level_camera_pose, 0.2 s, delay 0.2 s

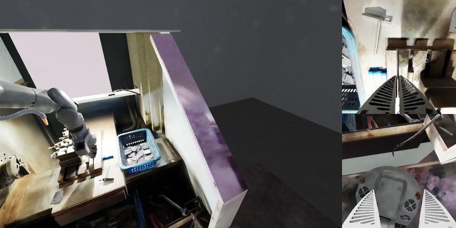R 88 854 149, -6 98 20, 96 0 27, 119. L -440 583 551, -10 97 23, -91 1 -42, 4. Base. Camera 647, 0 50 87, 100 1 0
R522713287494598520596500527119 L390646388490597523409501458004 B500500500

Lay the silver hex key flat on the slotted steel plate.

L390648389490597523409501458000
